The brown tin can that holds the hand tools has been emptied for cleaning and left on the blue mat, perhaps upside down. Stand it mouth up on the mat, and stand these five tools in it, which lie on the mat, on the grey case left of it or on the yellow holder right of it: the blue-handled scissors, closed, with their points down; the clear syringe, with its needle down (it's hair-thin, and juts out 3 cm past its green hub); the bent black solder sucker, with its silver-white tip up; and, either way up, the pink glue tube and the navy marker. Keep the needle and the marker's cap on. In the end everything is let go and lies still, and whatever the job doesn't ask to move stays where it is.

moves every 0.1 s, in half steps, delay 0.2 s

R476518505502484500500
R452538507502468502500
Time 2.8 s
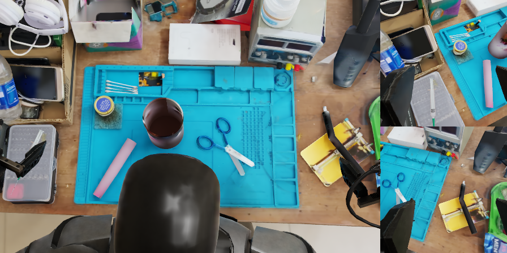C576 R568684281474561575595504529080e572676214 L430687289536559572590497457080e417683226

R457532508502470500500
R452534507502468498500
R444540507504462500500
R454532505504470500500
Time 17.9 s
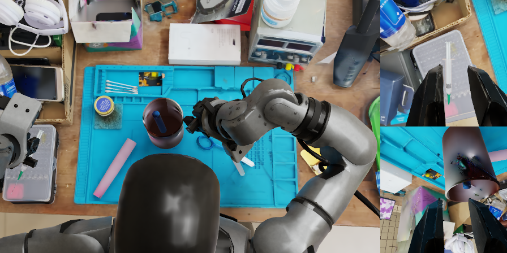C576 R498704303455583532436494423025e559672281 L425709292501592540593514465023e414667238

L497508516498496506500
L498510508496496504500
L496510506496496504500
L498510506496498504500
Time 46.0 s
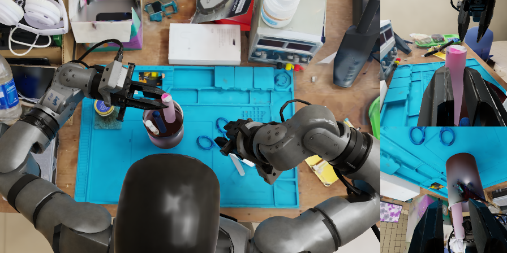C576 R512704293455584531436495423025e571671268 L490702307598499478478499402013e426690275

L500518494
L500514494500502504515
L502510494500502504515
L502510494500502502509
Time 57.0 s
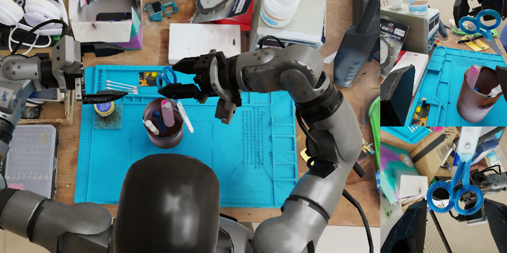C576 R487685313414550511466459415055e555675283 L471692318598516512513493401079e418676267

R484462495514472537490
R488464491514474537490
R493470486514474537490
R495472482516474537490e508510492
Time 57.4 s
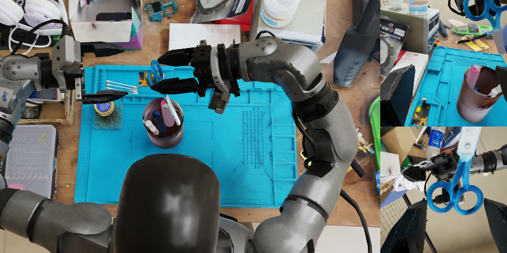C576 R484679312405533500486460410055e554676283 L471692318598516512513493401079e418676267

R499480478518474537490e511510491
R503484478518474537490
R503488474520474539490
R507496480520480533490
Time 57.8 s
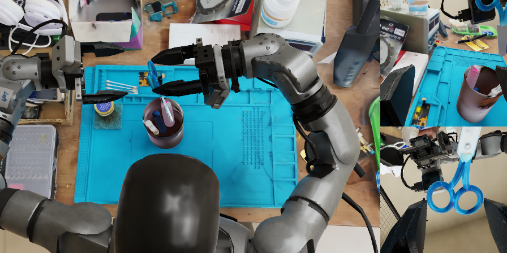C576 R483675310402514488507468406055e555679282 L471692318598516512513493401079e418676267

R505500484517486525490
R505500488515488521490e504502496
R505502488515490521490e506498498
R507502486511488523490
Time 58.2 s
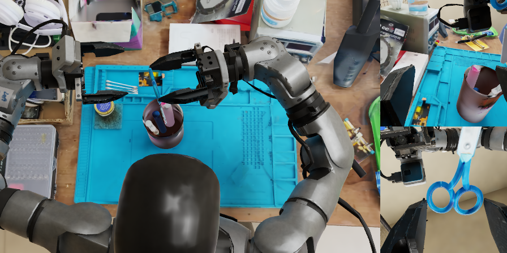C576 R484674306403496474526482405055e555685281 L471692318598516512513493401079e418676267

R507498484511488523490
R505498490507492514490
R502498494504498508490
R500498496
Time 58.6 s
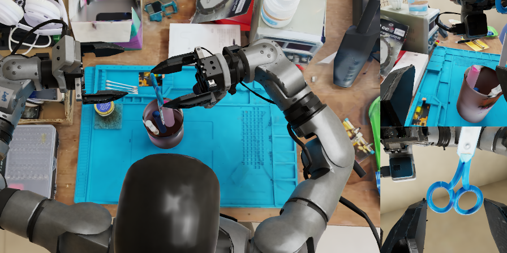C576 R485675304406488468533491406055e555685281 L471692318598516512513493401079e418676267

R498498496
R498496496
R498496498
R500496498
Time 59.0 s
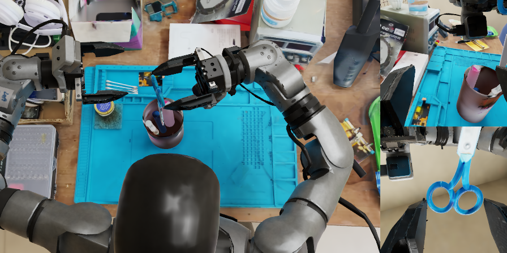C576 R485676304407487467534493406055e555686280 L471692318598516512513493401079e418676267

R500496498
hold
R502508504504500504508
R503522510508500508500
R502546506510502501500
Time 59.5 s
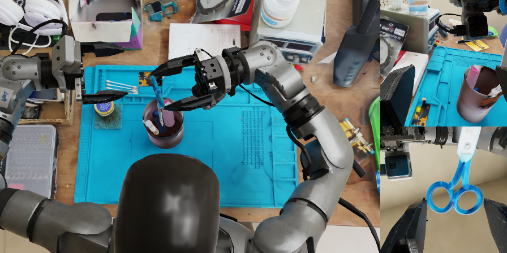C576 R485675303407486467534494406055e555687280 L471692318598516512513493401079e418676267

R498566500509502490500
R492576492509500482500e504496500
R488578493507498480500e500492504
R488574495505500482500
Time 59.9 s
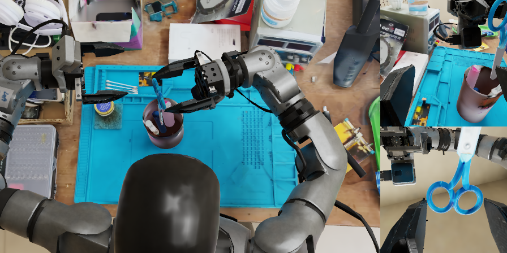C576 R485681304407485468533498406056e553690279 L471692318598516512513493401079e418676267

R490564497505500486500
R492554496505500486500
R496548498503500488500
R500540498502500492500e496492506
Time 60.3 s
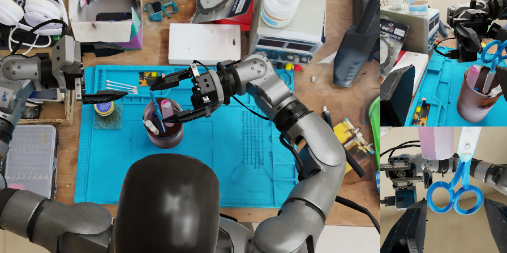C576 R483694303406496466534499406056e553690280 L471692318598516512513493401079e418676267

R500536498e494490508
R502528500
R502520502
R500516500
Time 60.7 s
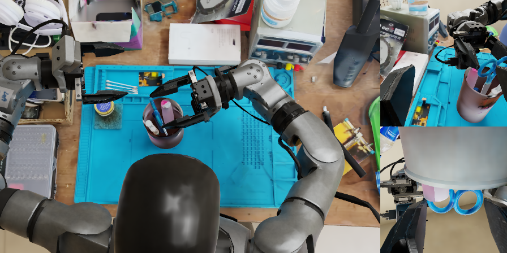C576 R483700302406500466534499406056e552690281 L471692318598516512513493401079e418676267

R502518500
R502520498e496490508
R504520498e496488508
R504514500498500498514
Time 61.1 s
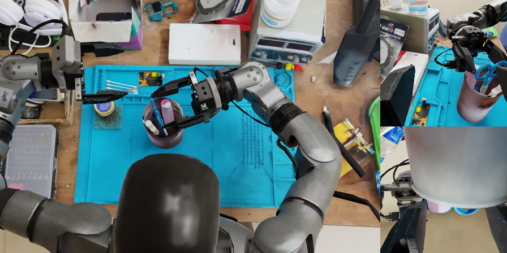C576 R483703303406500466534499406056e551690281 L471692318598516512513493401079e418676267

R504510504498502498511
R502506502500500496506
R502504500
hold
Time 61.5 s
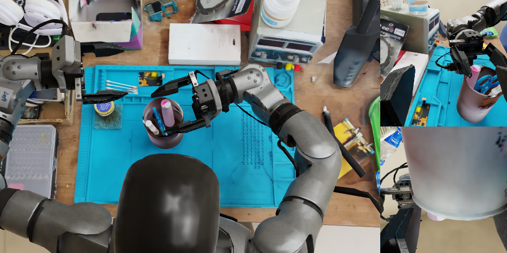C576 R483704303406500467533498406066e550689281 L471692318598516512513493401079e418676267

hold
hold
hold
hold
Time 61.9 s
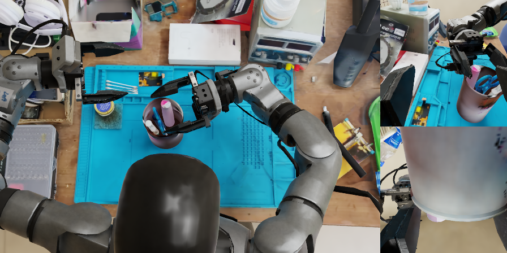C576 R483705302406500466534498406066e550689282 L471692318598516512513493401079e418676267

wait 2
R520490507
R539480514
R553478521492510492500
R555482523487516485500
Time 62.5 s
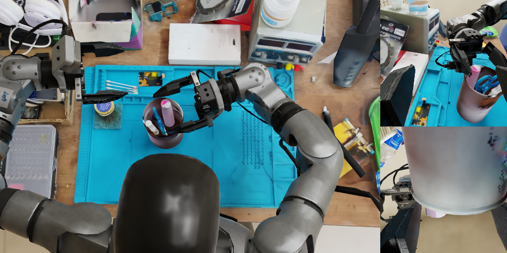C576 R485704303406502466534498406066e552688281 L471692318598516512513493401079e418676267

R551490517481522477500
R545500513477524475500e541446482
R546508509476524473500e537446478
R546514509476526473500
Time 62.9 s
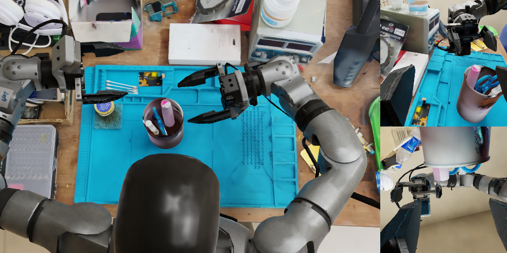C576 R496701307404511476523489403066e559681279 L471692318598516512513493401079e418676267

R548520507476526471500
R548520505478528471500
R550520505478528471500
R552522503478528473500
